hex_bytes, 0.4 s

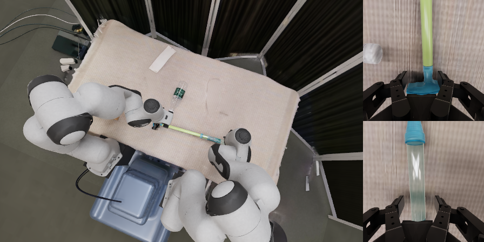R 262 1176 114, 0 100 0, -32 0 -95, 55. L -133 1177 246, 0 100 0, -32 0 -95, 55. Camera 1204, 0 98 21, 100 0 0

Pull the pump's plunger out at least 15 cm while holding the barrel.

7FD7F765C73B7A87FE5BA8068035AC8028097FA594
